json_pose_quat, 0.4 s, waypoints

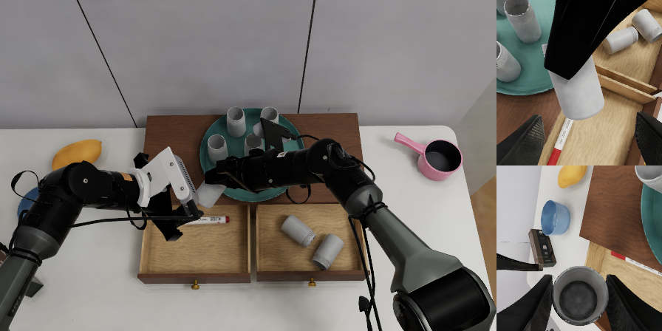R 411 32 221, 15 81 -56, 17 -58 -80, 39. L 370 85 234, 21 -59 -78, -91 -41 7, 66. Camera 76 -25 969, 43 0 -90, -2 -100 -2
{"right": {"position": [0.411, 0.032, 0.221], "rotation": [0.457, -0.882, -0.041, -0.108], "gripper": 0.039}, "left": {"position": [0.370, 0.085, 0.234], "rotation": [0.207, 0.797, -0.502, 0.263], "gripper": 0.066}}

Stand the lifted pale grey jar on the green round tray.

{"right": {"position": [0.447, -0.023, 0.237], "rotation": [0.347, -0.898, -0.133, -0.235], "gripper": 0.026}, "left": {"position": [0.337, 0.066, 0.183], "rotation": [0.087, 0.640, -0.742, 0.182]}}
